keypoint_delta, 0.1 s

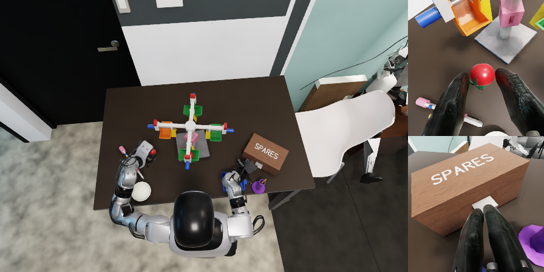R 245 1117 407, 74 43 52, 57 1 -82, 0. L -226 1011 433, 35 67 66, 83 10 -54, 31. Camera 1198, 1 89 45, 100 -1 0

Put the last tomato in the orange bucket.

R500500500500500500500500500 L527490538492491515499498500
